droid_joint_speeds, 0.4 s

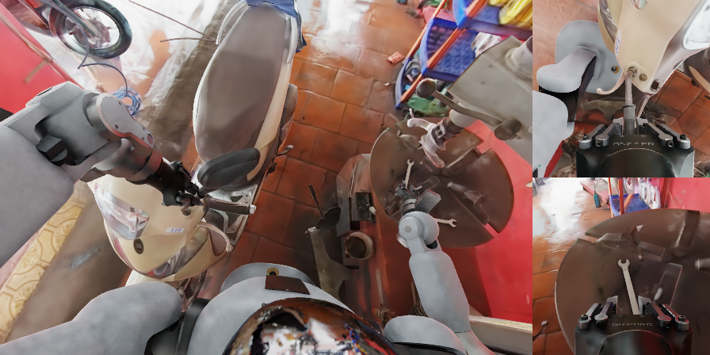R joints -83 46 29 111 70 -27 44, 484 -450 48, 71 -28 -64, -42 -91 -6, 31. L joints 51 68 -21 -127 89 -17 -67, 244 205 388, -2 -31 -95, 96 26 -11, 19. Camera 95 34 962, 36 4 -93, 12 -99 0

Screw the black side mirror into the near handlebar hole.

[0.00, 0.00, 0.00, 0.00, 0.00, 0.00, 0.00, 0.68, 0.10, -0.09, -0.24, 0.02, 0.33, 0.37, -0.20, 1.00]
